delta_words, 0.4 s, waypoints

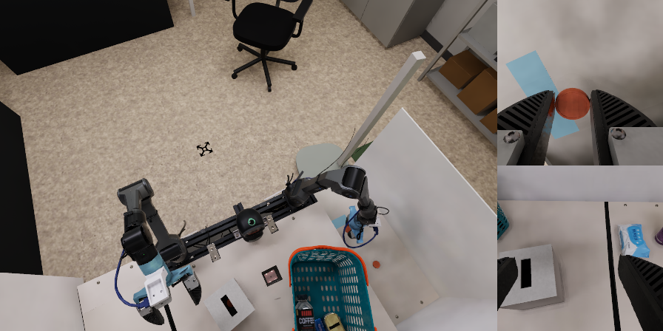R -198 861 -53, 37 62 -69, -89 1 -46, 93. L 474 1275 257, 3 100 -3, 3 -3 -100, 31. Camera 1352, 0 91 42, 100 0 0

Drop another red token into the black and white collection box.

R right 0 tipaway 0 L left 81 up 142 near 17 tipnear 9 cw 25 tipright 7 close 6
